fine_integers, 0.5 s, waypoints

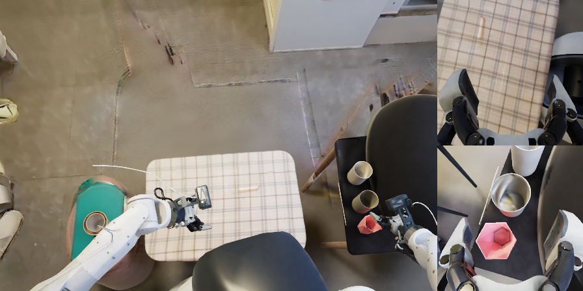R 336 -569 88, 73 21 -65, 26 -96 -2, 95. L 336 68 219, 13 -74 -66, -98 -20 3, 96. Camera 58 41 1375, 41 -2 -91, -7 -100 -1
33565,-56949,8825,-27156,-3496,-12559,9535,33587,6791,21928,19108,-15485,8354,9581

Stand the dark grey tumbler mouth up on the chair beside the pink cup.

done
